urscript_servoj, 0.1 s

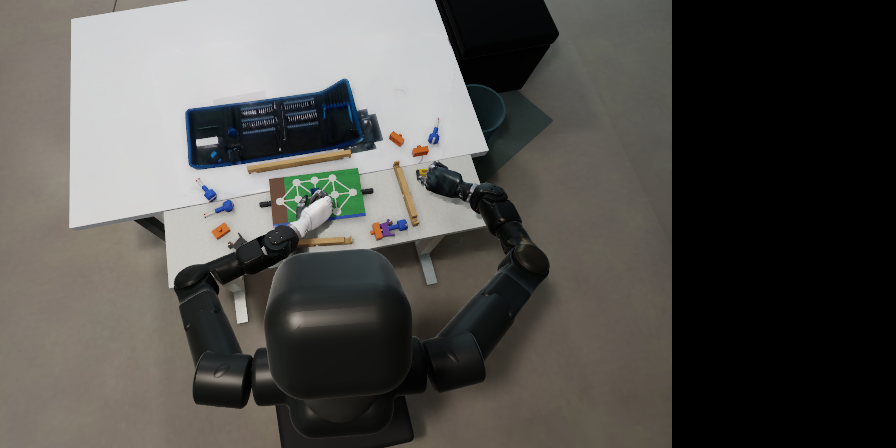R joints -42 -50 55 41 -96 -8 -49, 534 -322 43, 65 6 -76, 0 100 9, 57, tips -34 79 169, -36 153 179, -33 94 115, -52 95 113, -70 99 108. L joints -41 29 -65 -5 117 -7 -16, 481 33 49, 87 8 -49, 8 -100 -3, 46, tips 3 85 165, 5 150 178, 14 99 112, 32 102 111, 50 107 111. Camera 25 -5 1151, 31 -2 -95, -8 -100 -1
servoj([-0.7298, -0.8774, 0.9564, 0.7074, -1.6754, -0.1377, -0.8590]) # right
rq_move(87) # right
set_thumb([-0.034, 0.079, 0.169]) # right
set_index([-0.036, 0.153, 0.179]) # right
set_middle([-0.033, 0.094, 0.115]) # right
set_ring([-0.052, 0.095, 0.113]) # right
set_little([-0.070, 0.099, 0.108]) # right
servoj([-0.7140, 0.5109, -1.1301, -0.0823, 2.0343, -0.1136, -0.2794]) # left
rq_move(119) # left
set_thumb([0.003, 0.085, 0.165]) # left
set_index([0.005, 0.150, 0.178]) # left
set_middle([0.014, 0.099, 0.112]) # left
set_ring([0.032, 0.102, 0.111]) # left
set_little([0.050, 0.107, 0.111]) # left

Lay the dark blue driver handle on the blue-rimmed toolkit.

rq_move(72) # right
set_thumb([-0.034, 0.080, 0.169]) # right
set_index([-0.036, 0.152, 0.179]) # right
servoj([-0.7056, 0.4902, -1.1399, 0.0100, 2.0584, -0.0650, -0.2108]) # left
rq_move(99) # left
